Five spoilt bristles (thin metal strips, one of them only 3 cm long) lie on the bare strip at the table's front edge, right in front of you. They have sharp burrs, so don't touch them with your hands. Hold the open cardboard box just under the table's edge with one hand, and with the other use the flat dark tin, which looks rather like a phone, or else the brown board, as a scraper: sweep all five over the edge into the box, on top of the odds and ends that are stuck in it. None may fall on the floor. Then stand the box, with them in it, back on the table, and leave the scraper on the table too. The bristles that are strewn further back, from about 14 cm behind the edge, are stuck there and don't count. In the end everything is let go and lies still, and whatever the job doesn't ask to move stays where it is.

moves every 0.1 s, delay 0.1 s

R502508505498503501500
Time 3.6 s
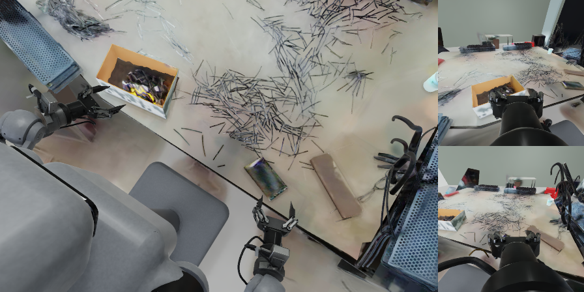C577 R551726262523556580596500472088e476676133 L421728347563556555567498426089e339682223

R505515509497505502500
R506520517496506503500
R509527519495509504500e529524511
R508526520496509503500e531521512
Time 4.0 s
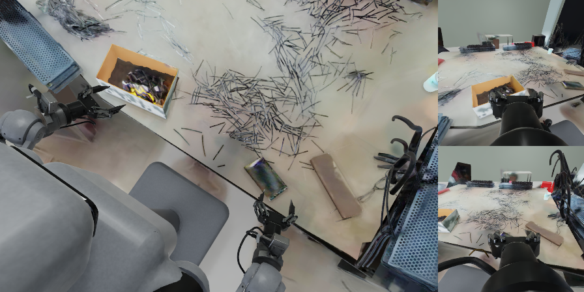C577 R554733266528561574593502463088e481682136 L421728347563556555567498426089e339682223

R506528518495508504500
R507529520494508505500
R509528522495509504500e562507513
R505519513496505502500
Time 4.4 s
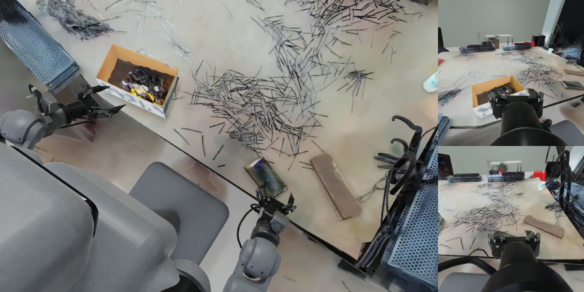C577 R558744273534568565587504450088e495690141 L421728347563556555567498426089e339682223

R504520512496505503500
R508526516495508504500e539513524
R509530520494509504500e542517531
R506519513496506502500
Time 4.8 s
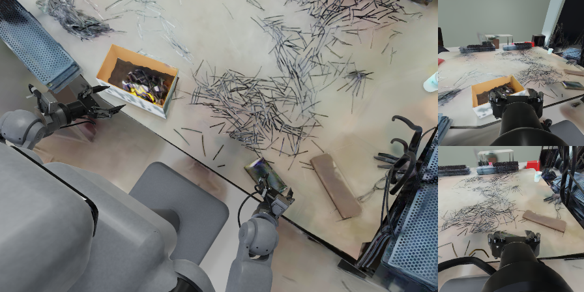C577 R561756280538575554579504439088e512695150 L421728347563556555567498426089e339682223

R506519514496505502500
R509526516495508503500e518520533
R510530520495510504500e519523540
R507520513496506503500
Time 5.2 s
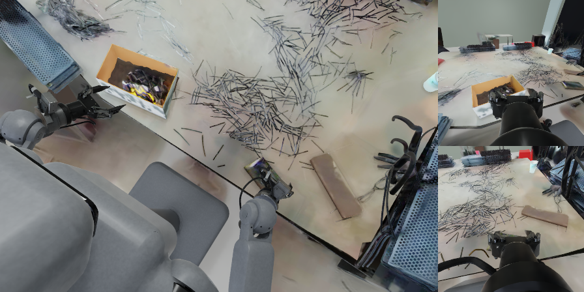C577 R563763285540579546574503432088e519701160 L421728347563556555567498426089e339682223

R505517512497505502500
R507519511496506502500e512510526
R504520513496506503500e517506526
R508515510497505502500
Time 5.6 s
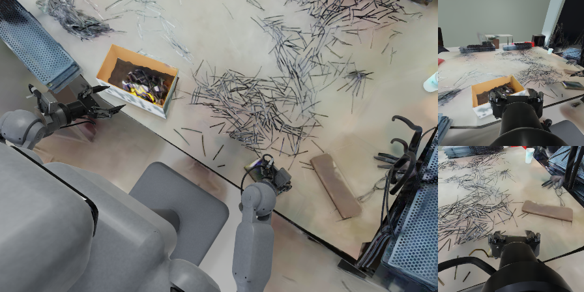C577 R565771290540583539567502426088e523707171 L421728347563556555567498426089e339682223

R504513508498504502500
R503508504498503501500e515496510
R501507504e522491508
R505505504498501500500
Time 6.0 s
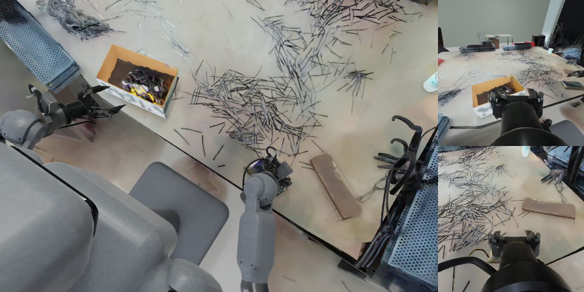C577 R567776293540585534563501423088e527708177 L421728347563556555567498426089e339682223

R502507503498502501500
R502505504e516494509
R501506503499502501500e521489508
R504505503
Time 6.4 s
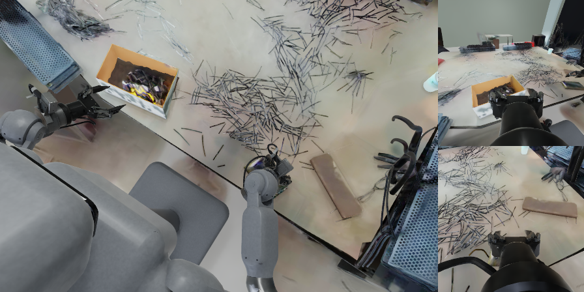C577 R567778294540586532562501421088e532706180 L421728347563556555567498426089e339682223

R502504504499501500500
R501503501e510495505
Re510493502
R502500499
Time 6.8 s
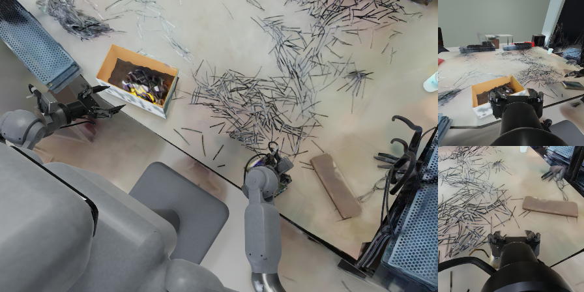C577 R568779295540586530561500420088e536704182 L421728347563556555567498426089e339682223

hold
hold
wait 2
R500508499
R500516499
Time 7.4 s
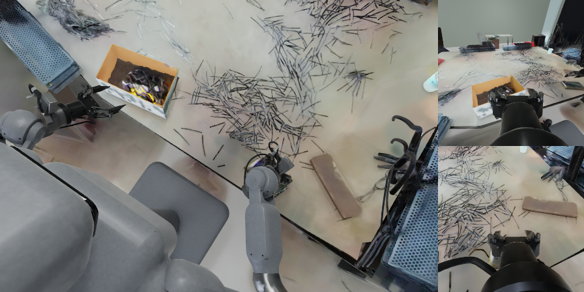C577 R568780295540586530561500420088e537704182 L421728347563556555567498426089e338682223

R496520496 Le489489505
R493520494e506495499 Le487486506
R488513491500498501500e510489494 L500502498
R486504489500496500500
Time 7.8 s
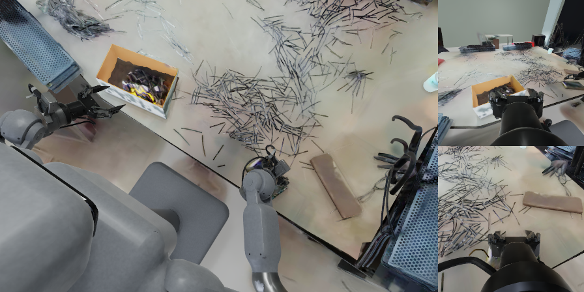C577 R567787293540586530561500420088e538703181 L420728347562556555567498426089e336680224

R481499488500492500500
R476500488500489501500 Le487486507
R477500486500488501500 Le485484508
R476500487500487500500e513477485 L500502498
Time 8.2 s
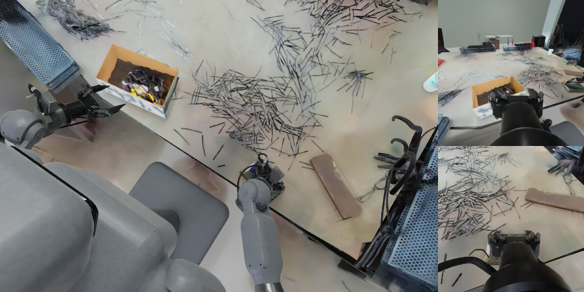C577 R560787288536586535569500428088e541697176 L421728348563555555567498426089e334678225

R476501486499487500500e514477488
R477501487499488500500
R480500489500490501500 Le489487507
R482500489500491501500 Le488486509
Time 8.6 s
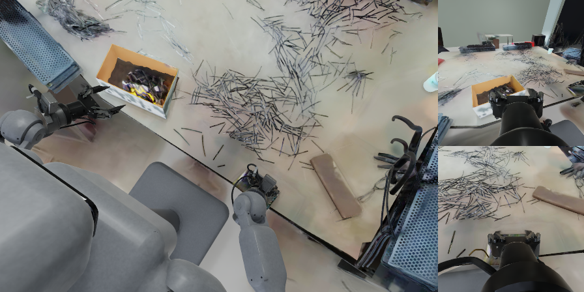C577 R552787283530586540580499441088e545689170 L421728347563555555567498426089e333676226

R490492494501493497500
R495484499501495495500
R496478500502493491460
R497476499503490488460 Le491489507
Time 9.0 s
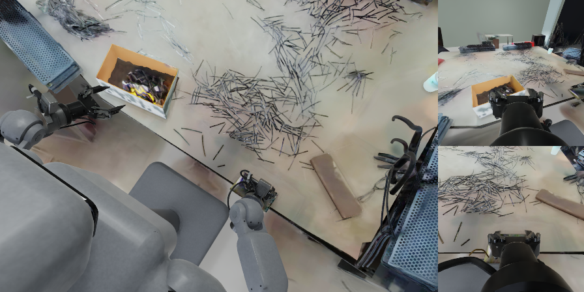C577 R550783281532584544586495448082e547684167 L421728347563556555567498426089e330673228

R492488492503488487468 L496502506499499501472e488490513
R492497489503488486487 L492507509497498502472
R489504485502489486500 L484511519496496502480
R491503486503489486500 L480513526496495503495
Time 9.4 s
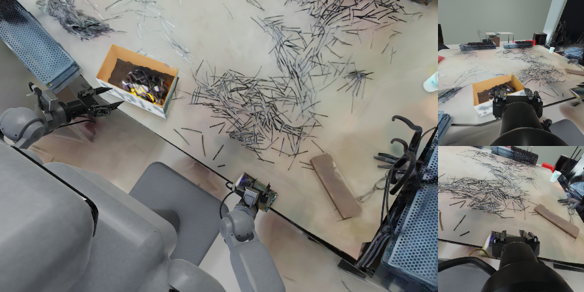C577 R549777279541574554590478462045e548679164 L419730349561558554568496427063e327672232

R493504485502489486500 L477514530495494504500e485497534
R494504484502489486500 L478514530495494504500e482491538
R495504489501494492500 L485510519497496503500
R496505488500494491500 L485510519497496503500
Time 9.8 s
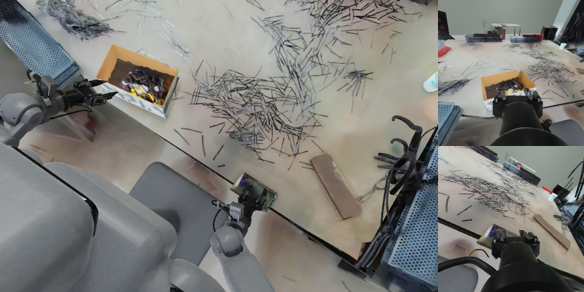C577 R546778275545563564589462474045e547678162 L411736359554565554574495432061e323672243

R496500490503491487500 L482513524495495503500e488489533
R495505489501494492500 L486509520497496502500e485481531
R496505489501493491500 L485511517496496504500
R496500491503490487500 L482514520494494504500
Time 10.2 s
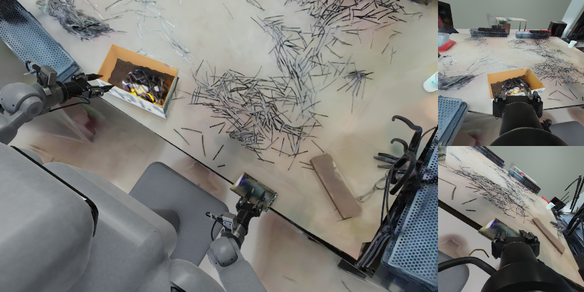C577 R545777272547551572583447483045e546678161 L405741367548571552578493438061e319669255

R493506483501489486500 L482512525494493504500e493490536
R494504484502489485500 L483512523493493505500e491483539
R495504485503489485500 L484511518493494506500
R495505485502489485500 L486510517493493505500
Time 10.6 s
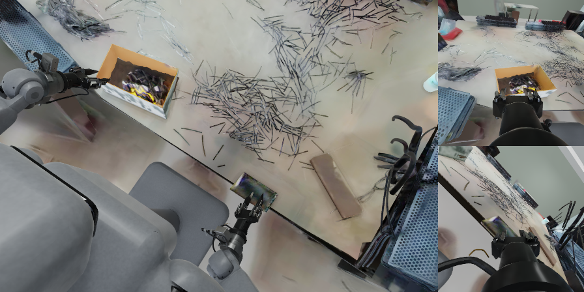C577 R543777267545539580573433492045e545679160 L399745375539578549583492445061e317666266

R495505485502490485500 L489508516494493504500e496480536
R495504485502489485500e491507496 L489508514494494505500e496474538
R495505485502489485500 L488509512493494505500
R498504484503490484500 L488508512493493505500
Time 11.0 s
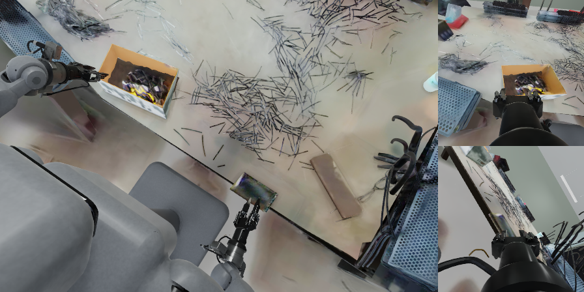C577 R541777262538524589555416500045e542681160 L394749380529585544589492456061e317659281

R496504486503489484500 L489507513493493505500e503475537
R495505485502489485500 L489507513493494505500e505471540
R497503487502489485500 L488507513494494506500
R496503487503489484500 L488507512494493506500
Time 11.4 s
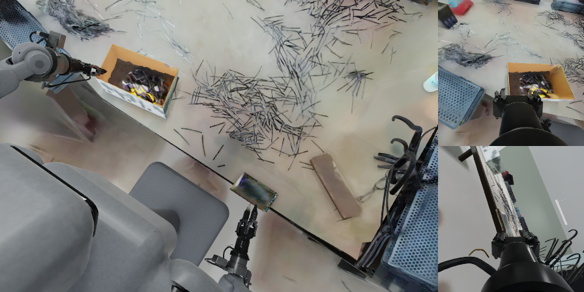C577 R538778257529514595537407502045e540684160 L391751384521590538593493464061e318652293

R498506489503489484500e489512499 L492505509496495504500
R498511491502489484500e486515500 L493503508497497503500e507481520
R503513493502492487500 L495503504498498501500e505483514
R503513497501495491500 L497501503
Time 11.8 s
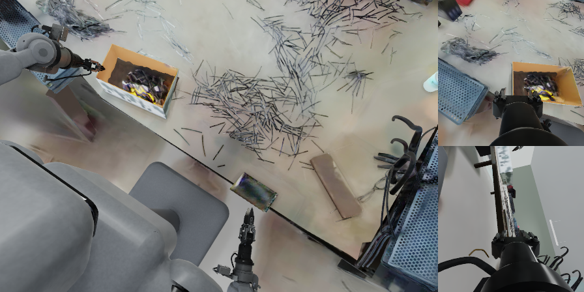C577 R536780253514504599513401502045e537689161 L388753388515593533595495470061e320646302

R503510501501496493500 L498502500
R500508500501496494500
R501507500501497496500e490508499
R501506500501497496500e489508498
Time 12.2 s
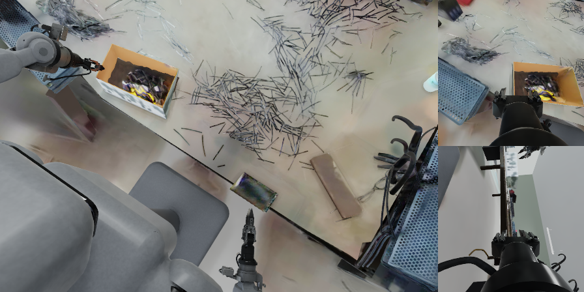C577 R537783253509501600506400501045e535693163 L388753387515593533595495470061e321644303

R502507498500498495500
R501507498500498496500 Le501493504
R501503501 Le501493504
hold
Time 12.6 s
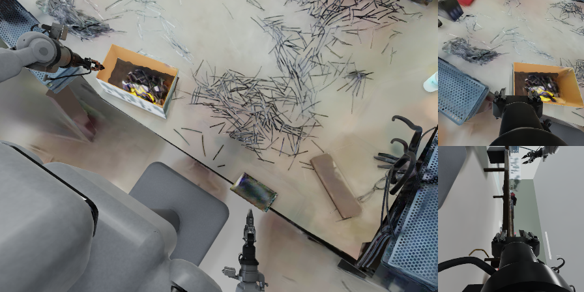C577 R537785253506500600500400500045e532696163 L388753388515593533595496470061e321643303

hold
hold
hold
hold
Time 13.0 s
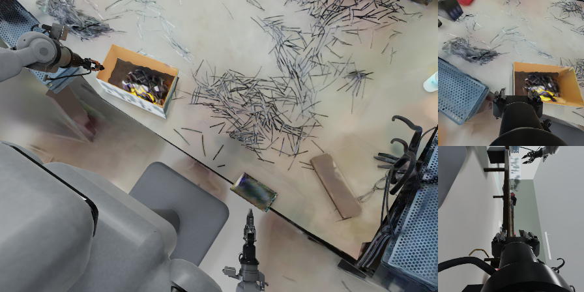C577 R537785253506500600500400500045e532696164 L388753387514593533595496470061e321642304

hold
hold
R500500505 L502508503498500501500
R501500511 L503517506496501502500
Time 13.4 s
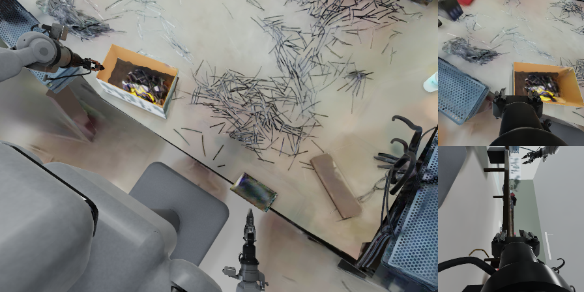C577 R537786253505500600500400500045e532696164 L388754388515593533595495470061e322641306

R501499516 L502528509493501503500
R501499517 L500534510491500504500
R500499511e493503498 L497523508494501504500
R501499512e492504497 L497523508494501504500
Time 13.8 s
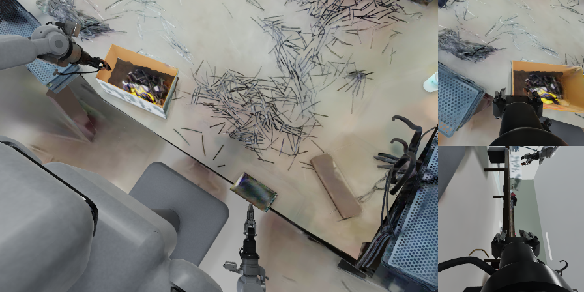C577 R537786259505500600500400500045e532697165 L391763391513596524595495470061e332636321

R502500513 L500531509492500503500
R501498510 L499522508495501503500
R501498510 L495518506496500503500
R501499512500501499500 L498520505495500502500e531497525
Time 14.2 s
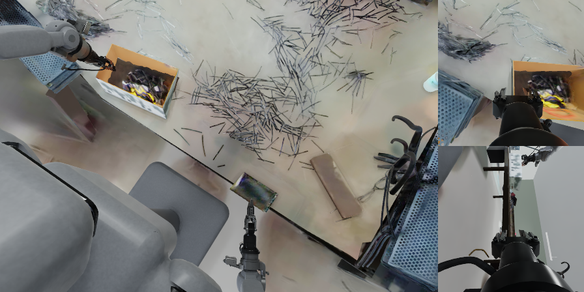C577 R538786263505500600500400500045e530698165 L392772394510598516595495469061e343634333

R501498510 L499514505497501502500e524497519
R500498505e495502498 L494505503
R501499501501501500460e495502498 L496501500500500501460
R501500499500501501460 L498501499500500501460
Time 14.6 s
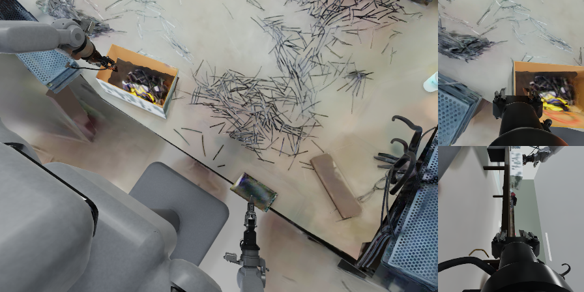C577 R538785266506500600499400500039e530699165 L392776396509599512595495469056e350633338

R500501498500500501467 L498501499500500501460
R500500499500500500486 L499501499500500500470
R500500500500500500486 L500501499500500500482
R500500500500500500486 L502500499500500499494
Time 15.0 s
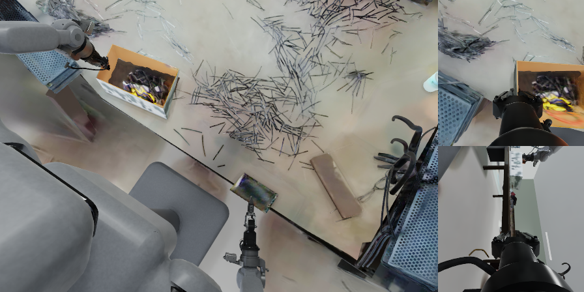C577 R538786265506500600500400500015e530699165 L391776396507599513595497469006e350633338

L503499499500500499495
L503499499500500499495
L503500499
L503500499
L502500499
R500493500 L502493499
R500487500 L502487499
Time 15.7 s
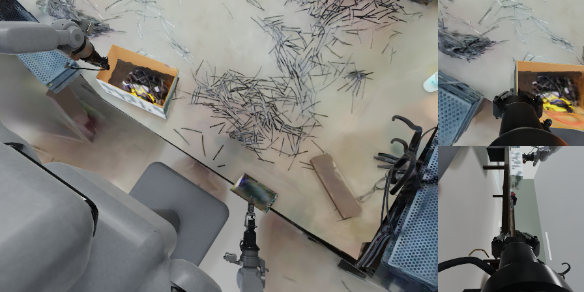C577 R538785265506500600500400500015e530698165 L391776395508599512595496469006e349633338

R501477501 L501476504
R501471501 L499469508e492485491
R500473501e505481485 L501472507e495484494
R499479502e501486488 L501478506
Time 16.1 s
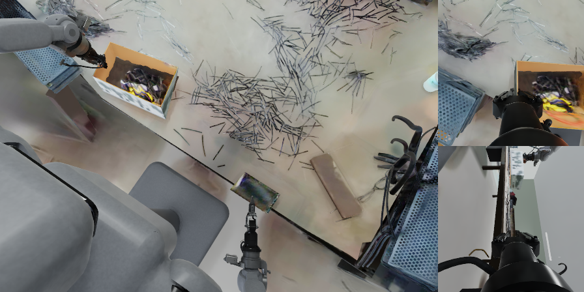C577 R538777265506501600499400501015e534692160 L391768394508599511595496469006e346630335

R498488501 L499488505
R500495501 L499494505
L499497505
L499497505
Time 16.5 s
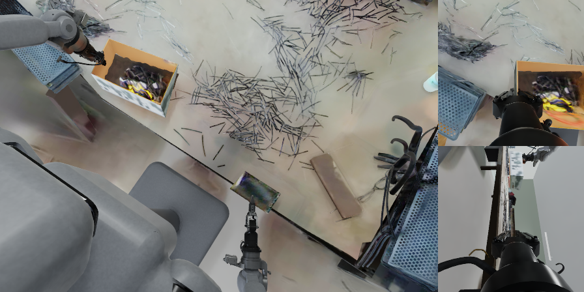C577 R538773266506500600500400500015e534689158 L391764394508599512595496469006e345628333

L498498505
L498498505
L499498504
L499498503
L500499502
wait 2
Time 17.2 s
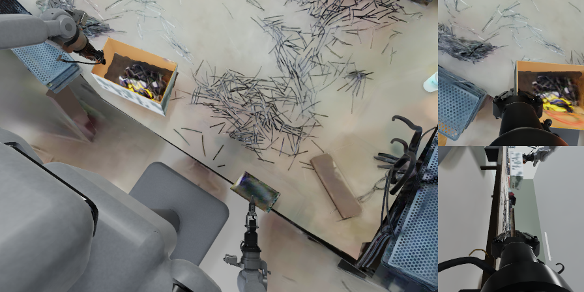C577 R538773266506500600500400500015e534689158 L391764395508599512595496469006e344628333

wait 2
L500500492
L500500483500501500495
L502500470499503500495
L502500463499504500495e483499483
L503500468499503499495e488497487
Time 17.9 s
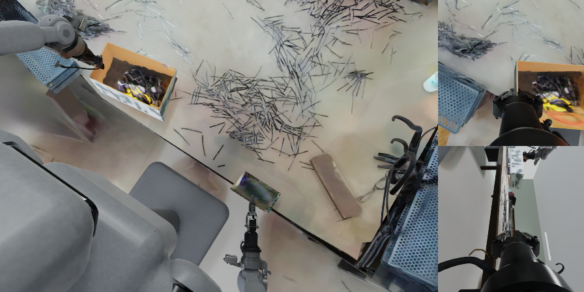C577 R538773266506500600500400500015e534689158 L390764388508599513595497468006e339629329

R497498504498500501490 L503499469500503499495
R493497509497500502490 L502498467500503500495
R489496510496500503490e501493495 L504500460499503499495e470529465
R484495515494500505490 L507499460499503499495
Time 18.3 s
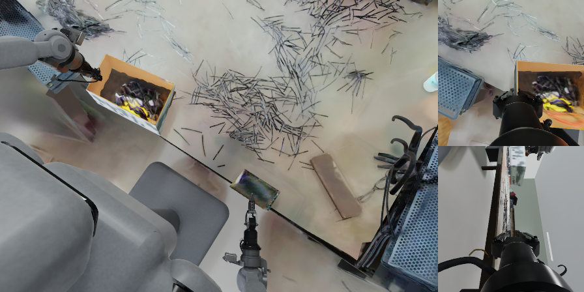C577 R537773268506504600501400504015e535687157 L389764375507599512593497464006e331632320

R481493521492500506490 L507498462500503498495e479522466
R479490525492500507490 L507497463500504498495
R476488526491499508490 L503499460499503500495
R475488527490499508490 L502500459499503500495
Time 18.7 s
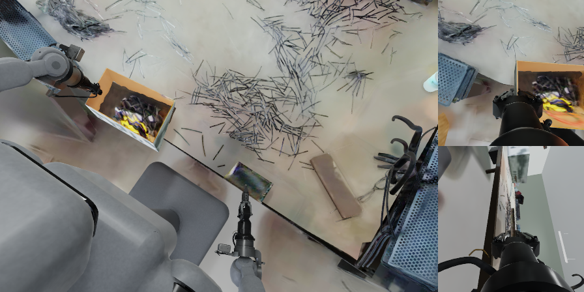C577 R530771276506517598510402516014e538682156 L391763361509599512592496461006e322641306

R475487527491499507490 L504499460500504499495
R475487529491500507490 L504499460500504499495
R476488529491500507490 L503499459499503500495e493495481
R475486529492499508490 L504499459499503500495e495490485
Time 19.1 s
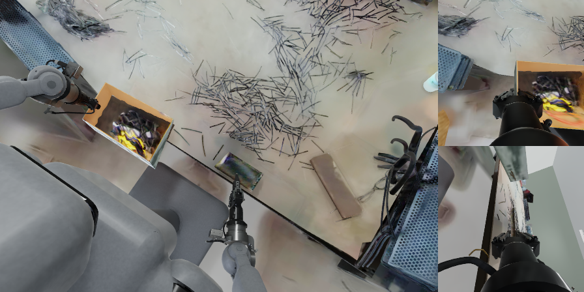C577 R521769287503533594519407532014e541679157 L391763347509599512590497458006e318643296

R476488529491499508490 L505503461500504500495
R476489529490500507490e496513507 L505509460499504500495
R477488529492500507490e494518508 L506511460498503500495
R476488529492500507490 L509519466e508491523
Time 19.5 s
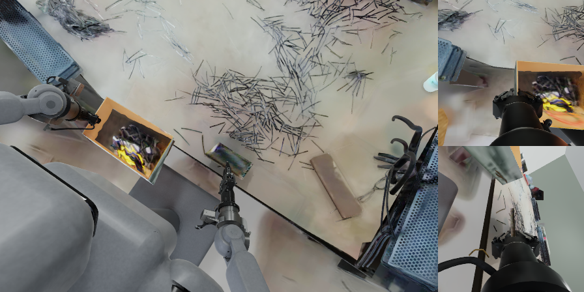C577 R512766297499547588529416546014e542683160 L392765333509599512589497454006e317640294

R478491529491499507490 L513527474e516492544
R476490529492499507490 L511530476499503500495
R478493528491500507490 L508532478498502501495
R476494529490500508490 L510534482
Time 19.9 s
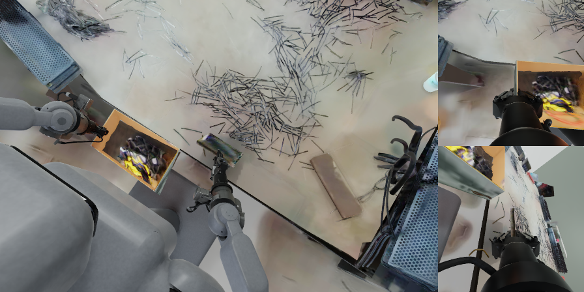C577 R504764308494559580537427557014e540692167 L397775326510599512589497454006e324638309

R477493529491499507490e487532532 L511533485
R477494529491499506490e485532535 L509534484498502501495
R479496529491500507490 L510535483
R481496529491500506490 L511534485e556520544
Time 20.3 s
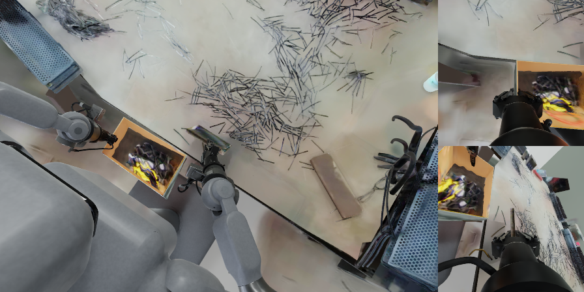C577 R494763319486570570544441568014e535704181 L402788322510599512589497454006e342641332

R480499528490500506490 L512533486e556523537
R478500529490499507490e480524547 L510533486
R479501528490500507490e476523545 L508534485
R481501528490501507490 L512534486e543530514
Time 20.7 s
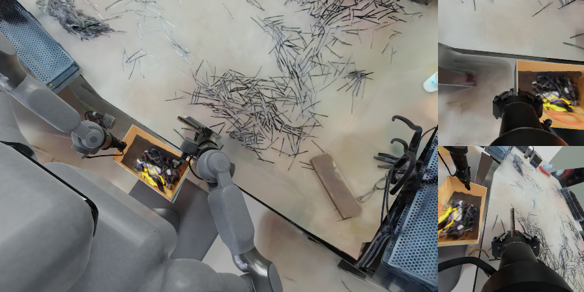C577 R484762331477579558549458576014e530713203 L407803318509599511589497454006e366653346

R481501528490500506490 L515533488e559528516
R480501527490500506490e480509549 L513532489
R479506526489500507490e474508547 L511524499499503501495
R481509525490500507490 L513515508e534507504
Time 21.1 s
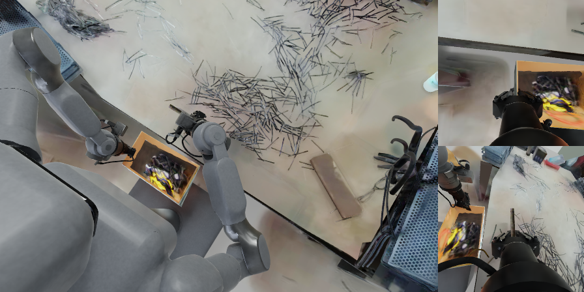C577 R476762340471583547552473581014e524717219 L412814315510599511589496454006e383661350

R490508518493500504490 L512508510e527501504
R496511507496500502490 L513502512
R498513501 L508499511
R497512499 L508498512
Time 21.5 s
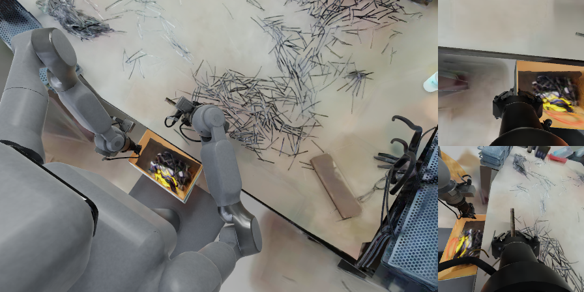C577 R473765347467585541554481582014e519718230 L417817320509599511588497453006e392662351

R496510499 L510498510e518493503
R497507499e491504499 L507499505e521495503
R497504499e491503500 L504499504
R498502499 L501500503
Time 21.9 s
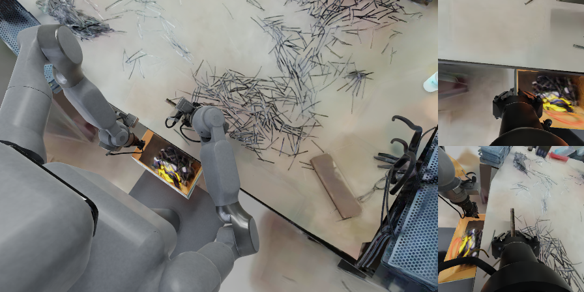C577 R472768347466585541553482583014e518718229 L420817324510599511588496453006e397659352

R499502499 L502500503
R498502498 L504499503e510497501
R498502498 L505499503e511496501
R499501499 L504499503
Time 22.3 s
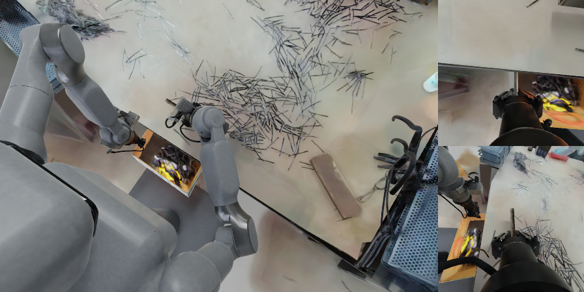C577 R472768347466585540554482583014e517719229 L421816327509599511588497453006e399658352

L500500501
L499500498
L499500497
L499500497
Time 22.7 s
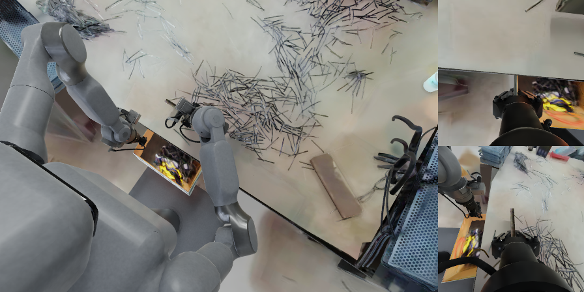C577 R472768346466585540553482583014e517719229 L422816328509599511588497453006e400658353

L499500497
L500500497
L500500498
L500500498
hold
